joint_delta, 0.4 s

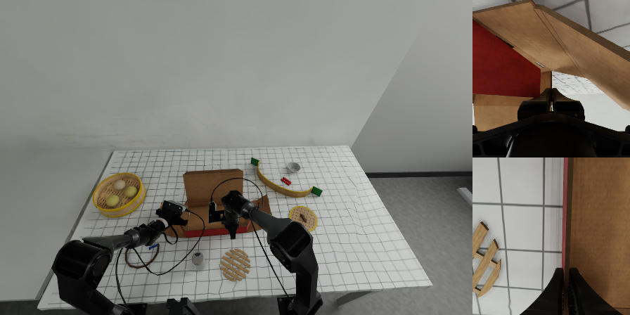R joints 36 109 -78 1 62 -54, 290 -71 59, -1 1 -100, 100 5 0, 3. L joints -20 97 -34 13 -25 -9, 380 152 63, 74 -34 -58, 41 91 -1, 2. Camera -94 -61 910, 68 -4 -73, -4 -100 2

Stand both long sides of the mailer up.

R498500505499501511497 L501504505493489507498
